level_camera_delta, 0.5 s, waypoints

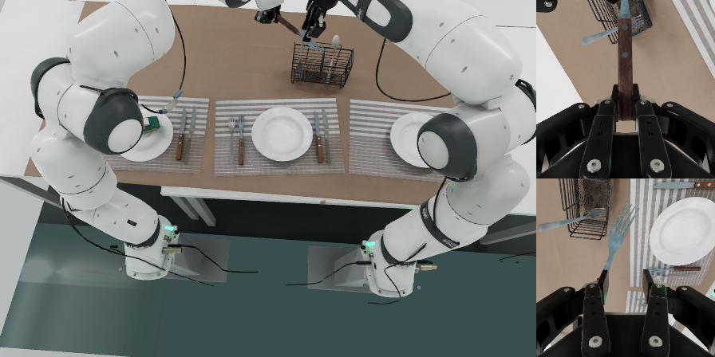R 114 716 711, -26 97 -1, 1 -1 -100, 42. L 25 716 771, 19 94 27, -52 33 -79, 15. Camera 1022, 0 94 35, 100 -1 0

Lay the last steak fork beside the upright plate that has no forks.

R492500506501500500499 L445511459470460488485
